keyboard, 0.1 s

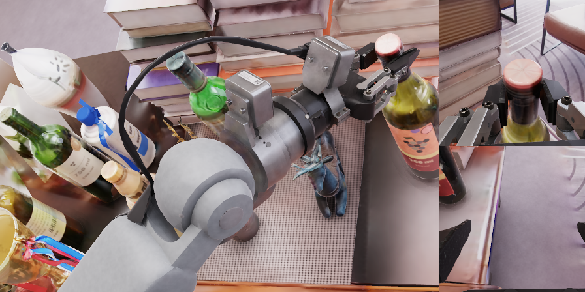R 76 708 243, 11 62 78, 99 -4 -11, 100. L -52 579 427, 64 43 63, 70 0 -71, 27. Camera 859, -39 78 48, 90 45 0

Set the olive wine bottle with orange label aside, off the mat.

L> f2 x27
